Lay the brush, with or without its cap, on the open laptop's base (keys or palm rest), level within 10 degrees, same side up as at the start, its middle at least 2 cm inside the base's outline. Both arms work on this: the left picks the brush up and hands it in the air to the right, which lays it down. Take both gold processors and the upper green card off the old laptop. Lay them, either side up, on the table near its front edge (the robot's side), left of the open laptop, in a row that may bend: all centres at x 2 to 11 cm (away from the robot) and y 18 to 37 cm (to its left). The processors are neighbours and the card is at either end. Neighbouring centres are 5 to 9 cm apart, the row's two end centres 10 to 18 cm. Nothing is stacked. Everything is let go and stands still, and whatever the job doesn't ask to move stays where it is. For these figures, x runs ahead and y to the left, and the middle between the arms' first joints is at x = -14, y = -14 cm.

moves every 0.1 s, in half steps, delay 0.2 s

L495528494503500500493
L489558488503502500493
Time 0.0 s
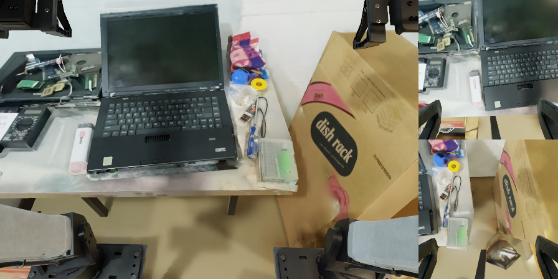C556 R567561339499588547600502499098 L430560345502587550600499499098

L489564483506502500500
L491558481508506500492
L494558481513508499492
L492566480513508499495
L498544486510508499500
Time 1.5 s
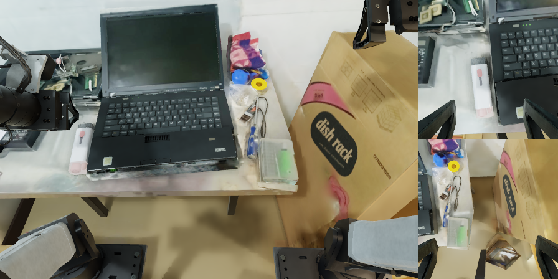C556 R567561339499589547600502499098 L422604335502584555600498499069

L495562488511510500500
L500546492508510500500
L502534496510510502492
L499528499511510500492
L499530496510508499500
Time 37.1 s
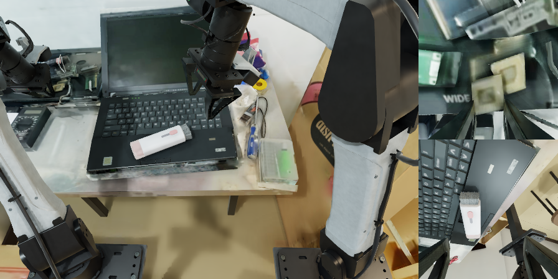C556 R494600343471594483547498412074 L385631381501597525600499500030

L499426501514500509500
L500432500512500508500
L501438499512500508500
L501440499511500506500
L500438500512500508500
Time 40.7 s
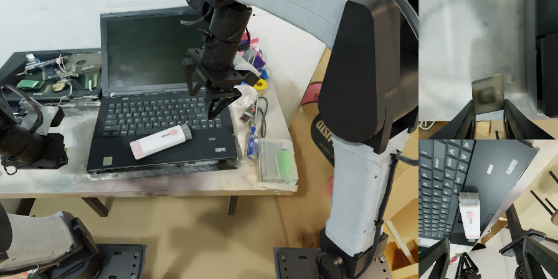C556 R494600343472594483547498412074 L413628324499596529600501500030

L512540492499500493500
L512538489496500493500
L512534492496500493500
L510534493496500493500
L509532495496500493500
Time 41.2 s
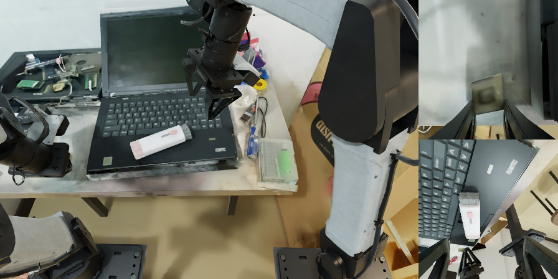C556 R494600343472594483547498412074 L414633324498595531600502500030

L509532495496500493500
L509534495496500493500
L510532493495500491500
L510526493495500491500
L509518495496500493500
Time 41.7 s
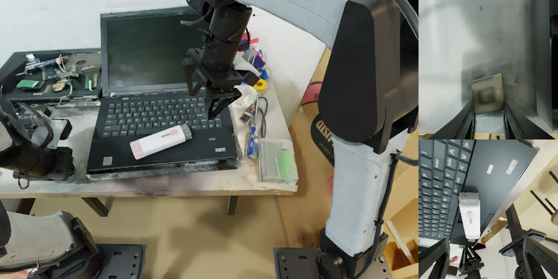C556 R494600343472594483547498412074 L414636324498595531600503500030

L509516495496500493500
L509516495496500493500
L509516495496500493500
L507512496497500494500
L504506499
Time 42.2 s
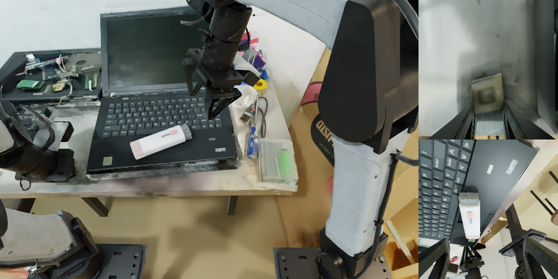C556 R494600343472594482547498412074 L414638323499595530600501500030

hold
hold
hold
hold
L500500500500500500518
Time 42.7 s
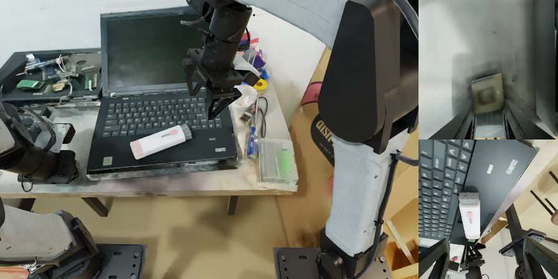C556 R494600343472594482547498412074 L415639323501596529600499500030

L500500500500500500518
L500500500500500500510
hold
hold
hold
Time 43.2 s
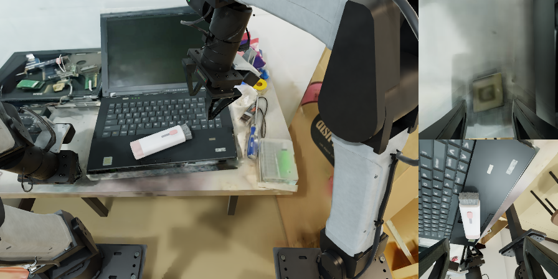C556 R494600343472594482547498412074 L415639323501596529600499500047

L499478501514500509500
L499454501525500518500
L488422528523500516500
L477406557515500510500
L467418577506498503500
L463426592506494503500
L469444584501492501500
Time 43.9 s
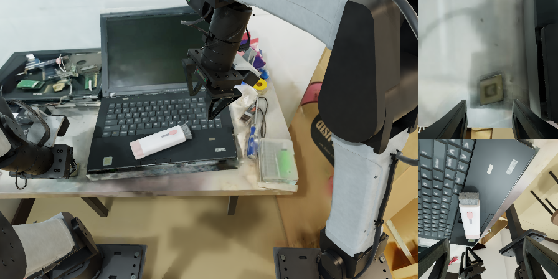C556 R494600343472594482547498412074 L412628328495592539600505500047

L469462584499490501500
L466472586500488503500
L464480588497486503500
L463480589498486504500
L460480595501486504500
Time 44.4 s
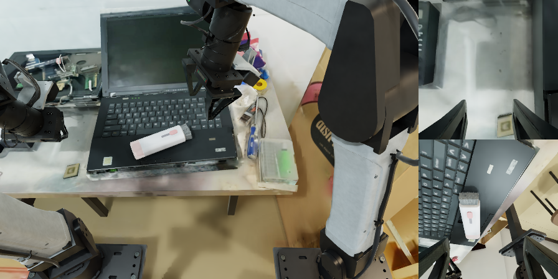C556 R494600343472594482547498412074 L406624344496593536600503505047

L463482592500486503500
L466484592500486503500
L466482592500486503500
L467484591497486503500
L467484591497486503500
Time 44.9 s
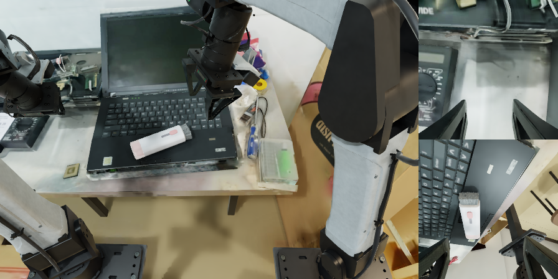C556 R494600343472594482547498412074 L399624361494594535599502512047

L468486592498486504500
L470486585500488503500
L479486563500490503500
L482486555500492503500
L487486550498492504500
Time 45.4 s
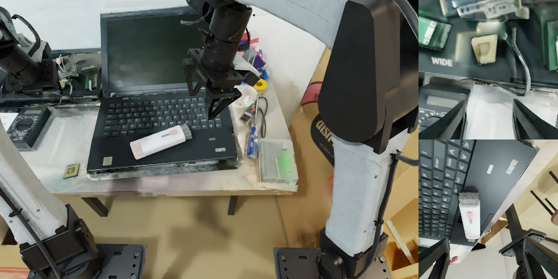C556 R494600343472594482547498412074 L393624377493594532598501519047

L487486553500494506500
L491488544500494506500
L492488538500496506500
L495488532
L495488532500496503500
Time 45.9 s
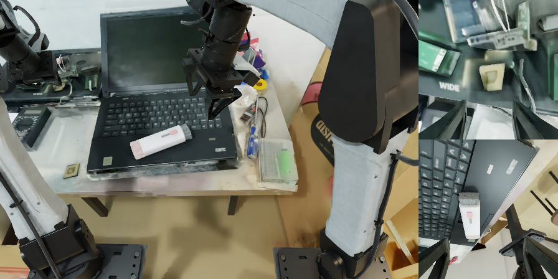C556 R494600343472594482547498412074 L390624384492595531597501523047

L498488530
L496490531
L498490530
L501490524
L504490516
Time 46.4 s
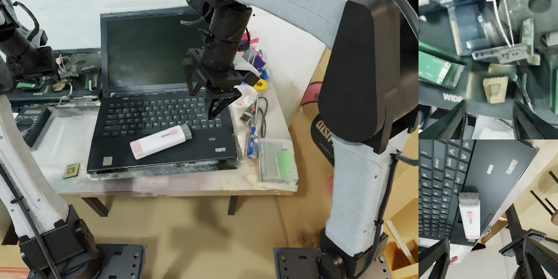C556 R494600343472594482547498412074 L388624388492595531597500524047

L505488514
L505488514
L502490511
L501496504
hold
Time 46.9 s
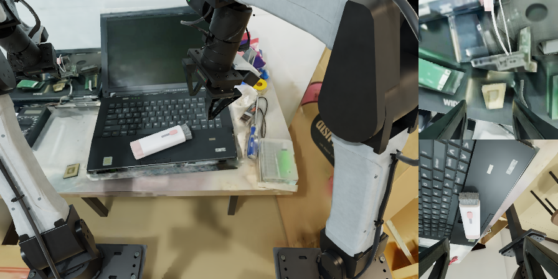C556 R494600343472594482547498412074 L389622390491595532597501524047

hold
hold
hold
hold
hold
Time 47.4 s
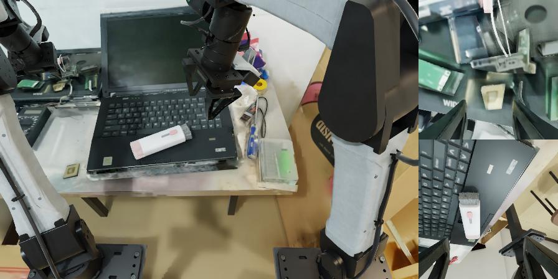C556 R494600343472594482547498412074 L388623390491595531597502524047

L501508501497500500500
L503518500496498498500
L504528499493498498500
L504536496492498497500
L503534494492500497500
L502532496493500498500
L502524496
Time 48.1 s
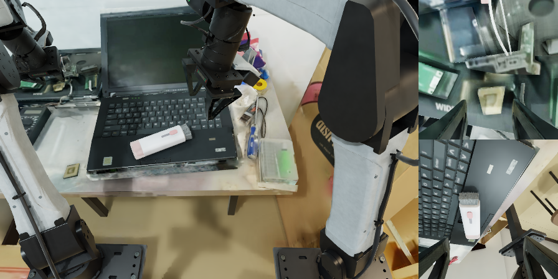C556 R494600343472594482547498412074 L389628389492596526597501525047

L500522497496500498500
L501518499
L501518499
L501510499
L500510497
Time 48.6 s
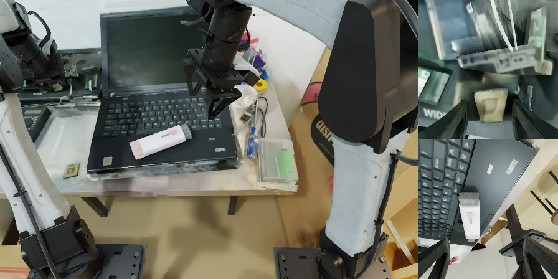C556 R494600343472594482547498412074 L390632389493597523597501525047

L501510499499500499495
L500510497499500499495
L500510497499500499492
L499510499499500499492
L497510497497500500492
L497510497497500500492
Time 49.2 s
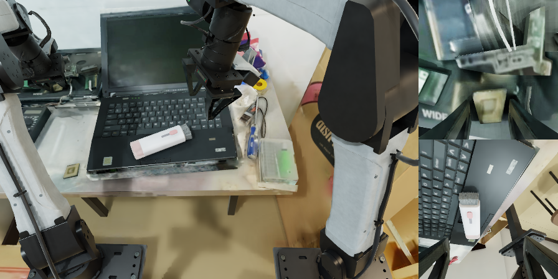C556 R494600343472594482547498412074 L390632389493597524597501524037

L499508496499500501492
L499508496497500500492
L500508494497498500492
L500508494497498500495
L500508494497500500495
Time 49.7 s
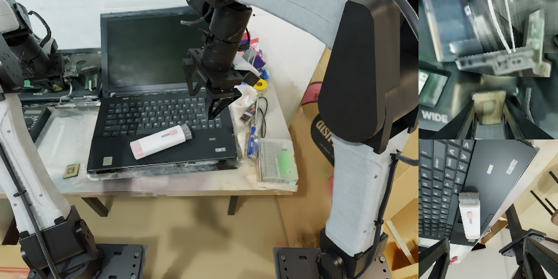C556 R494600343472594482547498412074 L390632389493597524597501524030

L499494496501500501506
L499480496503500503500
L499452496508500506500
L499424496514500506500
L499426496514498506500
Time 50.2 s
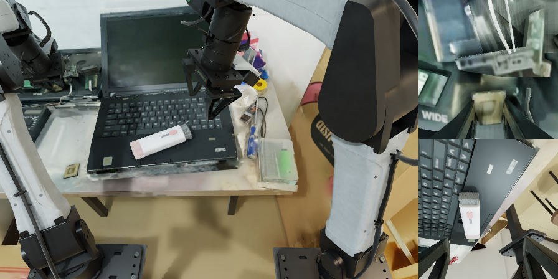C556 R494600343472594482547498412074 L390632389493597524597501524030

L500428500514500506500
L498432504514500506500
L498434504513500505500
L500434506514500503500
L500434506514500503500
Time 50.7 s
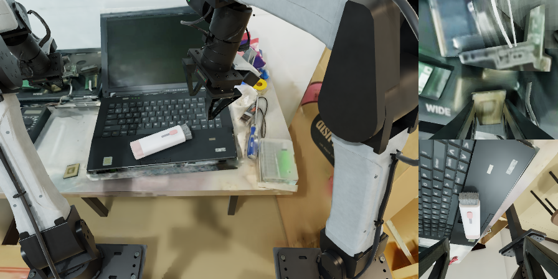C556 R494600343472594482547498412074 L390631388492597524597502525030

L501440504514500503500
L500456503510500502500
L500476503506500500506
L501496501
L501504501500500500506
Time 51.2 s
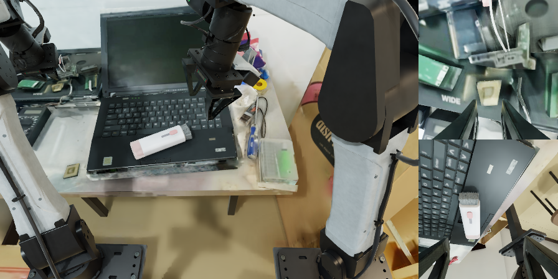C556 R494600343472594482547498412074 L389622389489595529597503525025

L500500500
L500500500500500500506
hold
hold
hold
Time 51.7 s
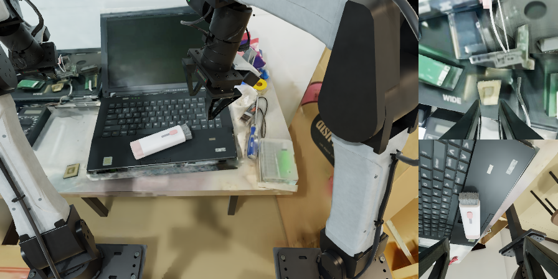C556 R494600343472594482547498412074 L389622389489595529597503525020

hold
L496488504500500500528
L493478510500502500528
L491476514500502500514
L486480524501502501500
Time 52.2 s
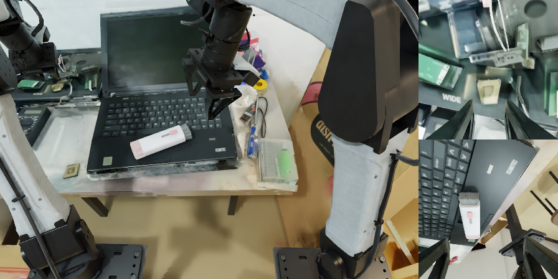C556 R494600343472594482547498412074 L390622388490595528597503525039

L491514517496502498500
L494546511490502495500
L497572503485504492500
L500578497482504492500
L500566500486502494500
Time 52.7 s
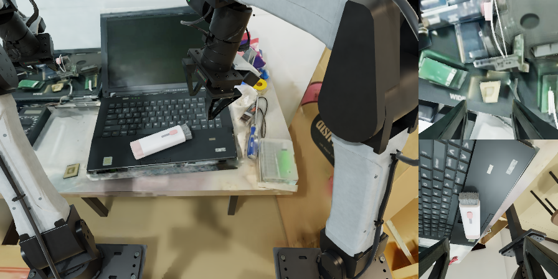C556 R494600343472594482547498412074 L389620390490596527597503525046

L497544506492502497500
L497538506494502497500
L497538506494502497500
L497544506492502497500
L497548503492502497500
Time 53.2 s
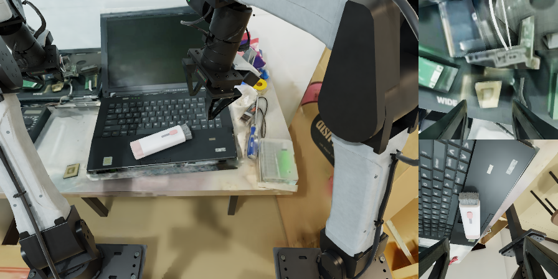C556 R494600343472594482547498412074 L389625388492597522597502525046

L497542503493502496500
L497538503494502497500
L497542503492502497500
L499544501492502497500
L497540503493502498500
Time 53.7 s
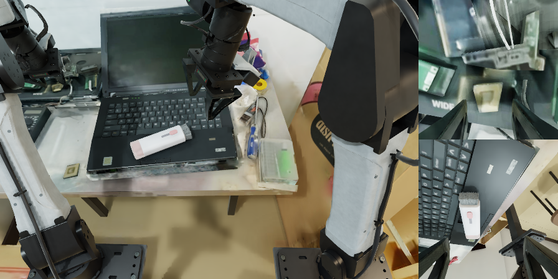C556 R494600343472594482547498412074 L390628388493598521597501525046

L497532503494502497500
L497528503
L497528503
L497528503
L499524501
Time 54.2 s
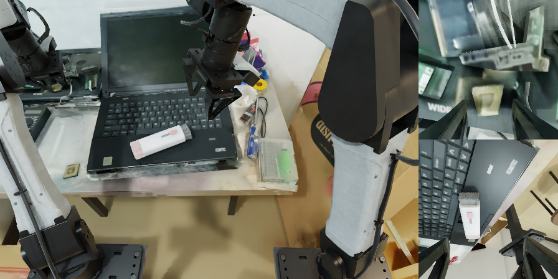C556 R494600343472594482547498412074 L390630388494598519597501525046

L499512501
L499512501
L499512499
L499512499
L499512496
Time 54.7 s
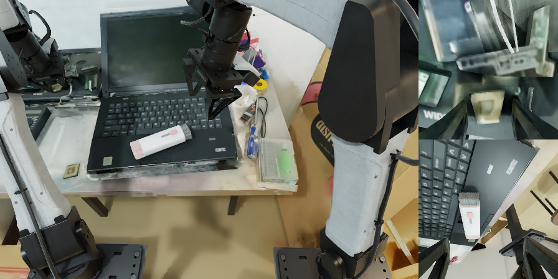C556 R494600343472594482547498412074 L389632389495598519597501524046

L499510496
L500510494
L499510496
L500510494
L499510496
L499510496
L499508496
L499506496
L499506496497500500495
L499506496497500500495
L500506494497500500492
L500506494499500501492
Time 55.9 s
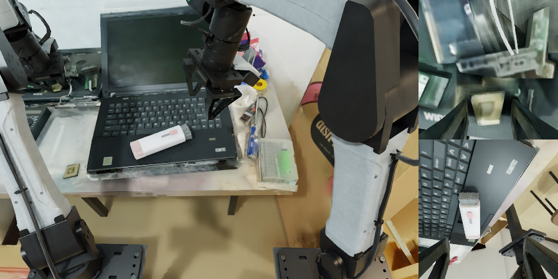C556 R494600343472594482547498412074 L389632389495598519597500523043

L500506494499500501492
L500506494497500500492
L502506493497500500492
L502506496497500500492
L500506494497500500492
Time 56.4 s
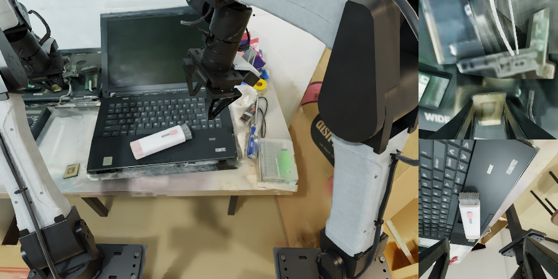C556 R494600343472594482547498412074 L389632389495598519597500523031

L500506494497500500495
L500506494497500500506
L502492496501498501500
L502478496503498503500
L502450496508498506500
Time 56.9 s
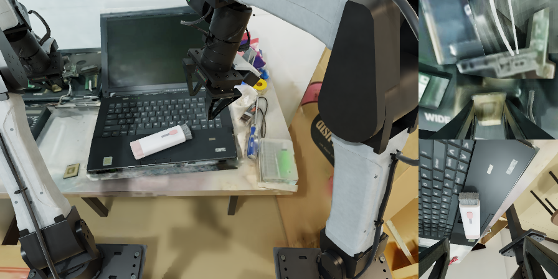C556 R494600343472594482547498412074 L389632389495598519597500523030

L502422496512498508500
L502424496512498508500
L500426500514498506500
L500426503514500506500
L498426504514498506500
L498428504514498509500
L497426506514498509500
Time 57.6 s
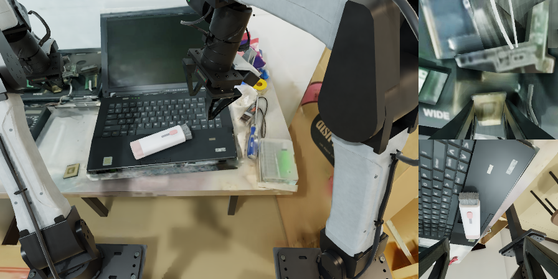C556 R494600343472594482547498412074 L390632388495598518597500523030

L496430507514498506500
L497442508513500505500
L500464506508500503500
L500484503
hold
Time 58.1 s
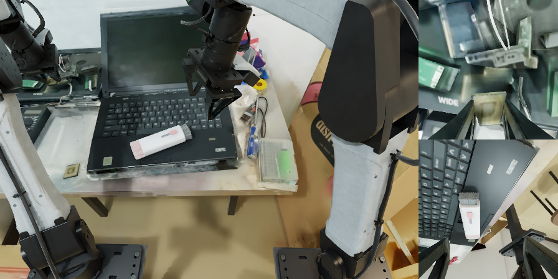C556 R494600343472594482547498412074 L389623389493597524597502523030

hold
hold
L505504470
L508504441
L507498434
L502488432
